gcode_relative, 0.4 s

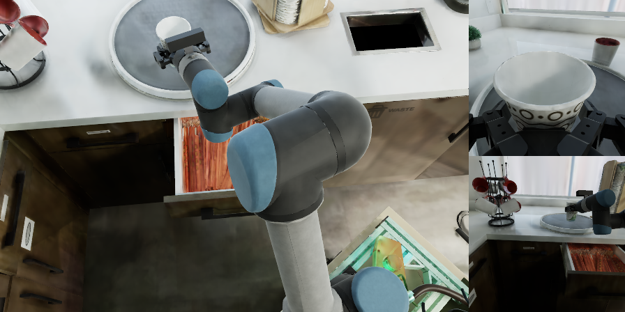R 789 -74 136, 89 -25 -37, -27 -96 0, 80. Camera 124 278 918, 34 -29 -90, -65 -76 0

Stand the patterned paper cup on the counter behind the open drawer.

G91 G1 X-67.0 Y-58.7 Z0.4 A-0.3 B0.0 C-6.0 S80.0
